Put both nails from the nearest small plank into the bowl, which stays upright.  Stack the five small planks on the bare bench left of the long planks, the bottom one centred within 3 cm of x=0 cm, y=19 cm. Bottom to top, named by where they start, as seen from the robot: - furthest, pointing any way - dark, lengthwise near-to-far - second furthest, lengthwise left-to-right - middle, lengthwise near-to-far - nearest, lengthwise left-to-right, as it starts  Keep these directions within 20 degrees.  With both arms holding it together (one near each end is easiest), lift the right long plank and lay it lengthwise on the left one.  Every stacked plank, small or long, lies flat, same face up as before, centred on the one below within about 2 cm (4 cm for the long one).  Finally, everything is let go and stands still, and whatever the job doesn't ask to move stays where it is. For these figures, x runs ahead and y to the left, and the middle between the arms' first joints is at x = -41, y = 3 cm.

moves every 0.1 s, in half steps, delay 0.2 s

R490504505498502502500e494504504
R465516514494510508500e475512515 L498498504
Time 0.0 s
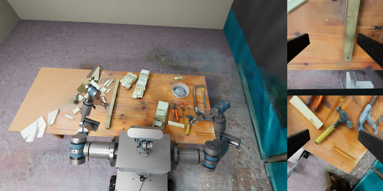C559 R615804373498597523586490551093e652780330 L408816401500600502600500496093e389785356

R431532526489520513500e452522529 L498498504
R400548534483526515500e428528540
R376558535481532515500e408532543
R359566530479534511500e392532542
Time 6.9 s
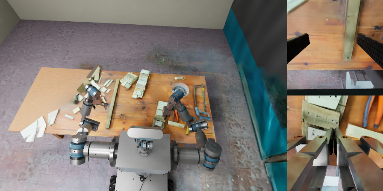C559 R555826386497600502600503499001e603786350 L408816401500600502600500496093e389785356

R567498699527508509499e521474519
R600500703528508502499e523472519
R625500691530504496499e523470519
R640504668526502491499e521472517
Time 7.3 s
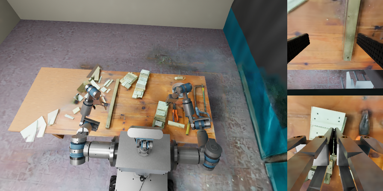C559 R565826425490598519599511496001e606781353 L408816401500600502600500496093e389785356

R642506638521502487499e519472515
R626506605517500487499e517478511
R600508570511500489499e514484507
R560504539508500494499e508490504
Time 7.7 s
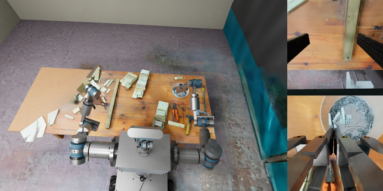C559 R593827459497593537600505498001e610776357 L408816401500600502600500496093e389785356

R523500515e504498502
R504500504
hold
hold
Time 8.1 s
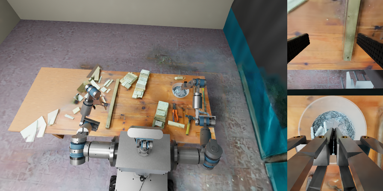C559 R604827466500591541600501498001e612774358 L408816401500600502600500496093e389785356

hold
R500512500
R500524500
R502530500
R500530500
R500528498
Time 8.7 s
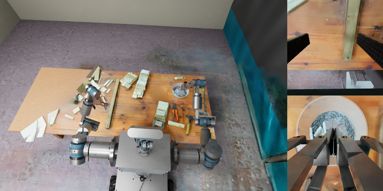C559 R604830467500591542600501498001e612775357 L408816401500600502600500496093e389785356

R500528498e484508495
R500530500e482508497
R496526500
R498520500
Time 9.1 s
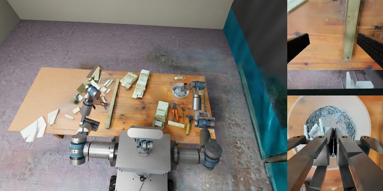C559 R606835467501591542600500498001e611777356 L408816401500600502600500496093e389785356

R500516500
R500508498498500500515
R500502500498500500515
R500500500500500500512
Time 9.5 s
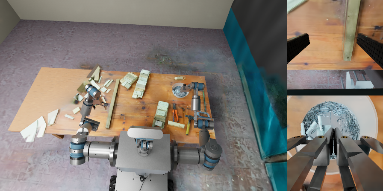C559 R605840467501591541600501497002e610778355 L408816401500600502600500496093e389785356

hold
hold
hold
hold
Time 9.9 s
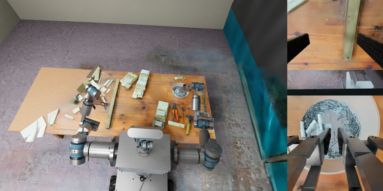C559 R605840466500591541600501498014e610778355 L408816401500600502600500496093e389785356

R500478500500500500516
R500456500500500500516
R500428494500500498537
R499412486500500500529
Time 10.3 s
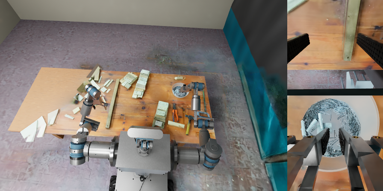C559 R605838466500592540600501498024e610778355 L408816401500600502600500496093e389785356

R500444492500500500518
R502486498e488500501
Re488504499
hold
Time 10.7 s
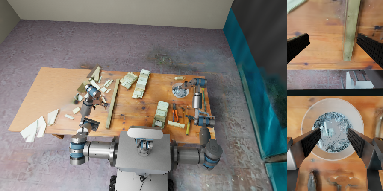C559 R605824465501591541600500498056e610774358 L408816401500600502600500496093e389785356

hold
hold
hold
hold
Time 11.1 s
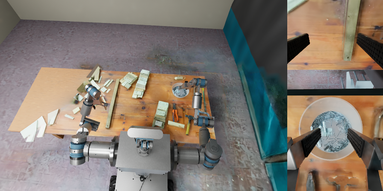C559 R605824465501591541600500498056e609774358 L408816401500600502600500496093e389785356

R492500496e498504498
R475506483498504504500e492508494
R450512467494508506500e486514493
R427516450490510509500e479516491
R408518435486512509500e473520489
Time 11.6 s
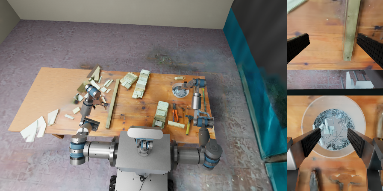C559 R602825462501592540600502495056e608776357 L408816401500600502600500496093e389785356

R395522418485514511500e467524486
R386524402483514511500e465528480
R381524386480516509500e463528478
R383520374480516507500e461528476
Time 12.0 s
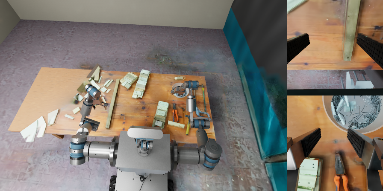C559 R585829450497595532599508485056e603779355 L408816401500600502600500496093e389785356

R390518366480516505500e458528474
R400514363480516501500e458526474
R412510363480514499500e460522474
R427506370484514499500e464522474
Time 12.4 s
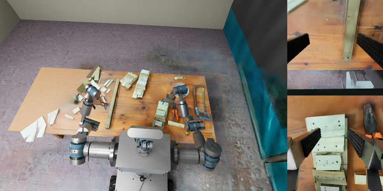C559 R558834420495599516594510468056e594786349 L408816401500600502600500496093e389785356

R439502377486512497500e468520474
R454500392488510497500e473516477
R465498412490508497500e477514481
R476498435494506496500e483510485
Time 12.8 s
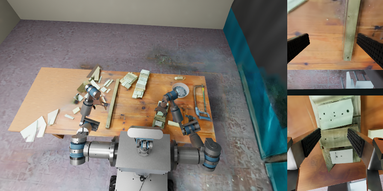C559 R544835393498600505590504457056e587790344 L408816401500600502600500496093e389785356

R488500465e491506490
R495500486e498502496
hold
hold
